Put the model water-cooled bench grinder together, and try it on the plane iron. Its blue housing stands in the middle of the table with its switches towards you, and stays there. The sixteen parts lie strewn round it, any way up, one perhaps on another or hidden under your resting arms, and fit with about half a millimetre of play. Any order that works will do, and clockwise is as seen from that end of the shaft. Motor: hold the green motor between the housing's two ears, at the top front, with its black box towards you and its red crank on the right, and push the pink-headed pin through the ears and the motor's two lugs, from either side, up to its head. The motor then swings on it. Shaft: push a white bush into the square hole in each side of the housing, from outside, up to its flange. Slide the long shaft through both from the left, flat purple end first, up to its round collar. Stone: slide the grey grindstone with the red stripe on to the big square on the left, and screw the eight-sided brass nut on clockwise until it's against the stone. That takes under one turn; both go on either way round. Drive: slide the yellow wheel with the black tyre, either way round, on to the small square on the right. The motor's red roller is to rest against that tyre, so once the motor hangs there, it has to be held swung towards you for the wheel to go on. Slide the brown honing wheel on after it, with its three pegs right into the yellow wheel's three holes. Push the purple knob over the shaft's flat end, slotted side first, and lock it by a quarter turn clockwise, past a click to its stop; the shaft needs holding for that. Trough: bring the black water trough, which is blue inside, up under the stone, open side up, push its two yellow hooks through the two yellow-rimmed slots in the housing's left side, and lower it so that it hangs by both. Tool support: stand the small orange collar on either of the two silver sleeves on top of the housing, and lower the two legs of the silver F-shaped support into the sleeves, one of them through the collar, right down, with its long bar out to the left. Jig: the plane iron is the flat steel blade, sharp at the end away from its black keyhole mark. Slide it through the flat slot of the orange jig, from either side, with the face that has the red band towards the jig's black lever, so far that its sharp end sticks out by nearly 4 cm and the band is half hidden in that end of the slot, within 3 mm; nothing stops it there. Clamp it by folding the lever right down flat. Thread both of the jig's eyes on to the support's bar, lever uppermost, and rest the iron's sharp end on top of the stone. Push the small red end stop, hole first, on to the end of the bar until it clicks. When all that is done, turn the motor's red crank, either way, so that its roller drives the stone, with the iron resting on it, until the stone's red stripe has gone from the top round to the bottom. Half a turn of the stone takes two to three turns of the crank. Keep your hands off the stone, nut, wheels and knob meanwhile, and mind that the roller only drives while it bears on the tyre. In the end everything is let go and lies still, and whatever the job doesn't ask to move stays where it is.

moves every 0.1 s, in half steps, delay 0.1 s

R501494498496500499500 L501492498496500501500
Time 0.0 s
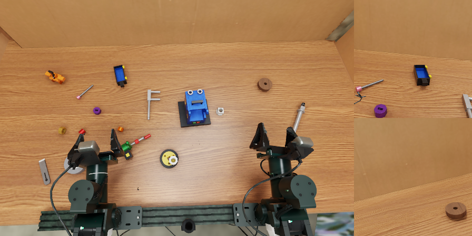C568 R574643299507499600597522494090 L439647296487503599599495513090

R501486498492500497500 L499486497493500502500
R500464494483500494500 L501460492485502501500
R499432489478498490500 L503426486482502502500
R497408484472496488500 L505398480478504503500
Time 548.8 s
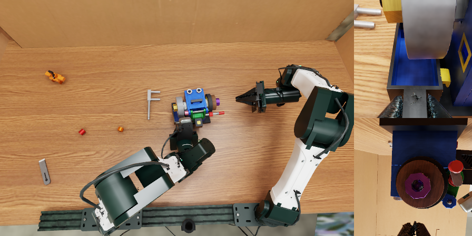C568 R556671335405532506495505400000 L502688317486542590599504514016

L507460504504500493490
L507460504504500493490
L507464504505500491490
L507468504505500491490
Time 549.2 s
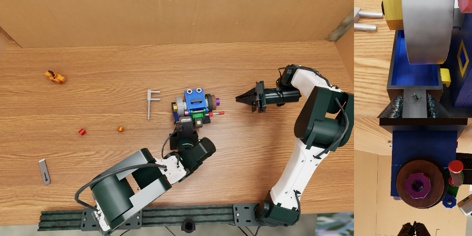C568 R556671335405532506495505400000 L502687317485542589599505514016

L507468504507500492490
L507468504507500492490
L507468504505500491490
L507470504505500491490
L507472504507500492490
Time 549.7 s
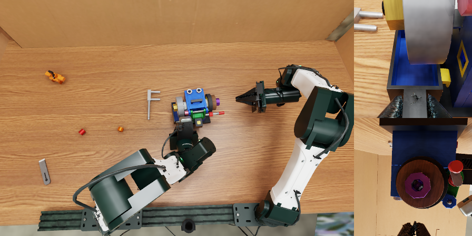C568 R556671335405532506495505400000 L502686317485543589599506514016

L504474506507498492490
L497496501
L497514497
L497514497
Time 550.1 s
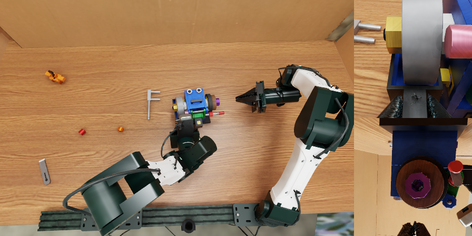C568 R556671335405532506495505400000 L503681318487540591599500514016

L498514499
L498514499
L498514499
L498512499
L498512499
L498510499
L498508499
L498506499
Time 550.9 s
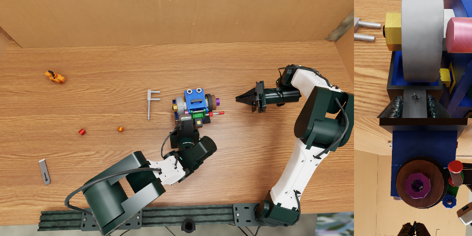C568 R556671335405532506495505400000 L503682318487540591599500514016

hold
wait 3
L503500499501502503490
L505500498502502505490
L505498498
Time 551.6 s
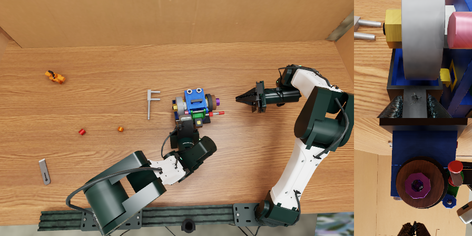C568 R556671335405532506495505400000 L503683317487541590599501514016

L504494499
L504490499
L504488501
L504488501
L504486501
L504484501
L504484501
L508484501
L510486501
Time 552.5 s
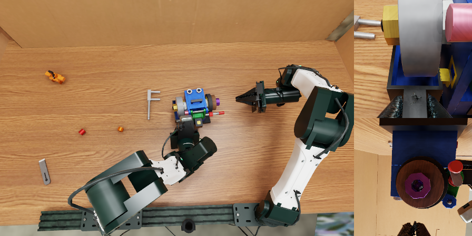C568 R556671335405532506495505400000 L503683317487541590599503513016

L512486502
L514488503
L515490501
L515490501
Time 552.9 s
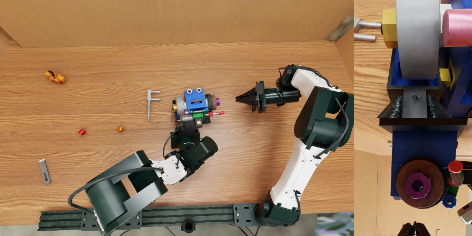C568 R556671335405532506495505400000 L504683317486540590599504514016

L515490501
L515492501
L515492501
L515492501
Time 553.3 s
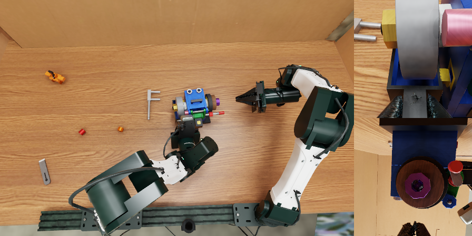C568 R556671335405532506495505400000 L504683317485540590599504514016

L515492501
L513492500501504496490
L513492500501504496490
L513492500502504494490
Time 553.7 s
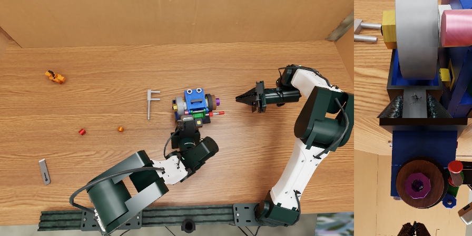C568 R556671335405532506495505400000 L504682317484539591599505515016

L512494502
L510494501
L510494501
L510494501
L510494501502504494490
L510494501502504494490
L510496501500502494490
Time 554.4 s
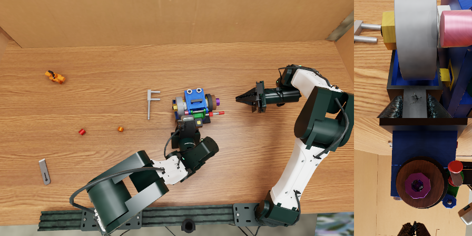C568 R556671335405532506495505400000 L504682317484539591599506515016

L510494501500502494490
L510494501500502494490
L510494501500502494490
L510494501500502494490
L510492501502502494490
L510492501502502494490
L508492501502502494490
L508490501502502494490
L508490501500502494490
L506488502
L505488504
L505488504
L505488504
L505488504
L505488504
L505488504
L505488504
L505488504
L505488504
L505488504
L505488504
L505488504
L505488504
L505488504
L501492504500502494490
L499494504501502492490
L495498502501502492490
L490500503501502492490
L490500503500502494490
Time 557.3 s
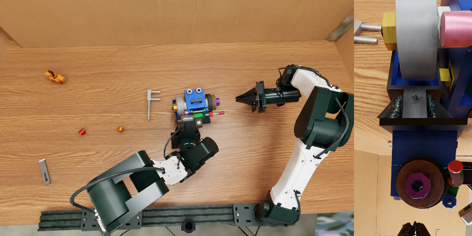C568 R556671335405532506495505400000 L504682317485538591599505515016

L489500502
L489500502
L487500502
L489500502
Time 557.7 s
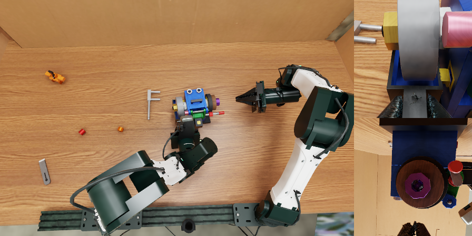C568 R556671335405532506495505400000 L504682317486538591599503514016

L489500502
L489500502
L489500502
L489500502
L489500502
L489500502
L489500502
L489500502
L489500502
L489500502
L489500502
L487500502
L487500502
L487498502
L487498502497502497490
L487498502
L487498502495502496490
L489496502495502496490
L489496502496502494490
L489494502496502494490
L489494502496502494490
